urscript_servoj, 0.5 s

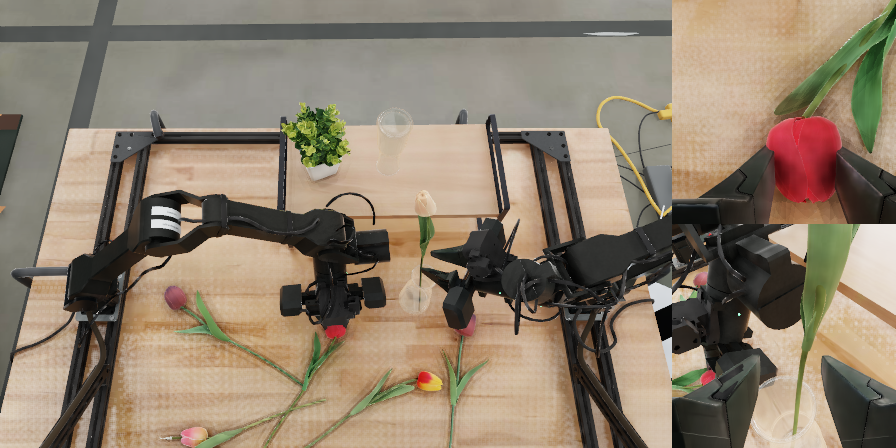R joints 19 56 32 -11 37 34, 10 -150 180, 38 81 -45, 85 -50 -16, 33. L joints 5 134 99 -55 32 90, -50 11 16, -53 -6 -85, -9 100 -1, 29. Camera -300 10 1014, 42 0 -91, 0 -100 0
servoj([0.3360, 0.9807, 0.5621, -0.1958, 0.6477, 0.5930]) # right
rq_move(151) # right
servoj([0.0873, 2.3331, 1.7294, -0.9668, 0.5616, 1.5707]) # left
rq_move(165) # left

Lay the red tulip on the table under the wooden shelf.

servoj([0.4665, 0.8801, 0.6039, -0.4049, 0.7371, 0.6743]) # right
rq_move(148) # right
servoj([0.1236, 2.1299, 1.6744, -1.0799, 0.5592, 1.5055]) # left
rq_move(187) # left
